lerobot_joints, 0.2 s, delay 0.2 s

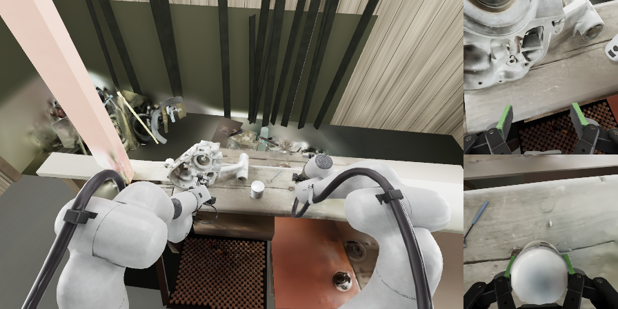R joints 2 26 -3 -125 -15 171 26, 644 -349 72, 35 -7 -93, -18 -98 0, 67. L joints -24 15 6 -152 4 208 -2, 540 168 121, 62 -21 -76, -32 -95 0, 85. Camera -44 59 1086, 66 -2 -75, -2 -100 2
{"right_j1.pos": 2.4, "right_j2.pos": 26.1, "right_j3.pos": -3.2, "right_j4.pos": -125.0, "right_j5.pos": -15.0, "right_j6.pos": 171.3, "right_j7.pos": 26.4, "right_grip.pos": 74, "left_j1.pos": -23.7, "left_j2.pos": 15.5, "left_j3.pos": 6.2, "left_j4.pos": -151.8, "left_j5.pos": 4.3, "left_j6.pos": 208.4, "left_j7.pos": -2.0, "left_grip.pos": 94}

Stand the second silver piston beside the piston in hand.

{"right_j1.pos": -0.7, "right_j2.pos": 16.7, "right_j3.pos": 0.7, "right_j4.pos": -126.5, "right_j5.pos": -12.4, "right_j6.pos": 162.4, "right_j7.pos": 23.1, "right_grip.pos": 30, "left_j1.pos": -23.7, "left_j2.pos": 15.5, "left_j3.pos": 6.2, "left_j4.pos": -151.8, "left_j5.pos": 4.3, "left_j6.pos": 208.4, "left_j7.pos": -1.9, "left_grip.pos": 93}
